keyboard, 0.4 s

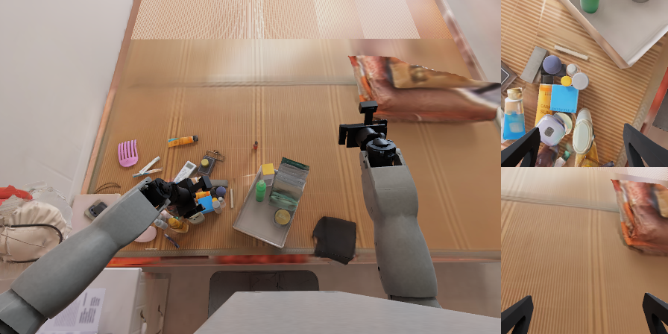R 347 687 451, 8 58 81, 99 -15 1, 89. L -181 830 242, 37 91 17, 41 0 -91, 70. Base. Camera 1077, 0 91 40, 100 0 0

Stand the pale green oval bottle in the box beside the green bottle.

L> a70 f31 s24 k1 q1 j4
